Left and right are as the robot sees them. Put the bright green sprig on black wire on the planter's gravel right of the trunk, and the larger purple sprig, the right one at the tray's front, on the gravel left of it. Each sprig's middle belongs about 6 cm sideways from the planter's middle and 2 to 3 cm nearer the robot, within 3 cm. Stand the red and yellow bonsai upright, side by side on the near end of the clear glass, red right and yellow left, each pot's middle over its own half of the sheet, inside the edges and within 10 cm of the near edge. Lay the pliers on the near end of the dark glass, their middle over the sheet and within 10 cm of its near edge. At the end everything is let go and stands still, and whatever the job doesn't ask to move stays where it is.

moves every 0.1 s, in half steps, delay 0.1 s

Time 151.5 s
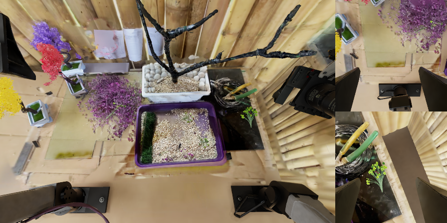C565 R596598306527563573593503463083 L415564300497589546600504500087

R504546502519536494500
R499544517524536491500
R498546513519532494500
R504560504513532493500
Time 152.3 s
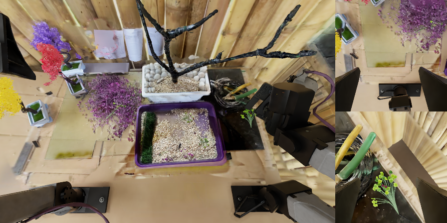C565 R591618311547549574583505444083 L415564300497589546600504500087

R509532497506512497500
R506524497503510497500
R504520496503508497500
R504514499504506499500
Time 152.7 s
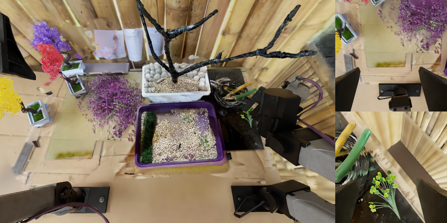C565 R592624311550547572580505441083 L415564300497589546600504500087

R504516496
R504516496
R506510497
R506510497
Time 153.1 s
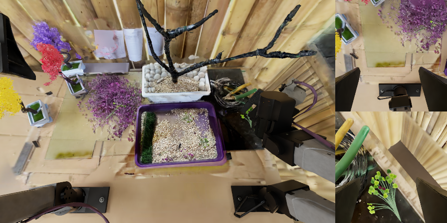C565 R592627310550547572580505441083 L415564300497589546600504500087

R504510499
R506510497
R506504497
R504498499
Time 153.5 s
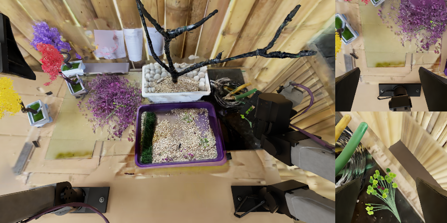C565 R592628310550547572580505441083 L415564300497589546600504500087

R504496499
R504496499
R504496499
R504496499
R504496499
R503496500
hold
